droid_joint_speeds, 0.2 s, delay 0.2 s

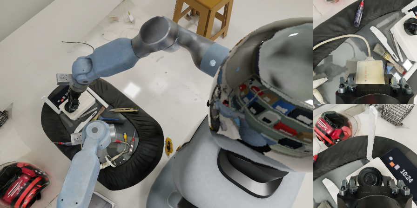R joints 22 84 -92 45 95 -29 -12, 684 50 49, 31 37 -87, 76 -65 0, 57. L joints 7 -50 48 -106 -142 -23 -65, 465 64 72, 36 -16 -92, 65 -67 37, 62. Camera 78 179 1030, 25 -35 -90, -81 -58 0

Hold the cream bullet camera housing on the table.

[0.01, -0.01, 0.01, 0.05, 0.01, 0.02, 0.07, 0.27, 0.00, 0.00, 0.00, 0.00, 0.00, 0.00, 0.00, 0.52]
